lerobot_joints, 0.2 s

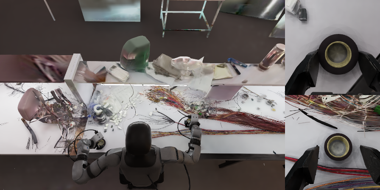R joints -10 -48 -19 9 37 52 16, 301 -374 27, 70 -8 -71, -11 -99 0, 67. L joints 43 63 33 -18 -19 17 -57, 137 287 16, 32 -39 -87, -77 -64 0, 61. Camera -174 0 1085, 56 0 -83, 1 -100 1
{"right_j1.pos": -10.1, "right_j2.pos": -48.4, "right_j3.pos": -19.0, "right_j4.pos": 9.1, "right_j5.pos": 37.2, "right_j6.pos": 51.6, "right_j7.pos": 15.6, "right_grip.pos": 84, "left_j1.pos": 43.2, "left_j2.pos": 63.1, "left_j3.pos": 33.1, "left_j4.pos": -17.9, "left_j5.pos": -18.7, "left_j6.pos": 17.4, "left_j7.pos": -57.5, "left_grip.pos": 76}

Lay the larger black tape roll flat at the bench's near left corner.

{"right_j1.pos": -12.8, "right_j2.pos": -47.6, "right_j3.pos": -15.9, "right_j4.pos": 13.9, "right_j5.pos": 35.1, "right_j6.pos": 48.6, "right_j7.pos": 16.7, "right_grip.pos": 84, "left_j1.pos": 42.3, "left_j2.pos": 62.7, "left_j3.pos": 31.2, "left_j4.pos": -16.7, "left_j5.pos": -18.2, "left_j6.pos": 16.5, "left_j7.pos": -56.7, "left_grip.pos": 25}
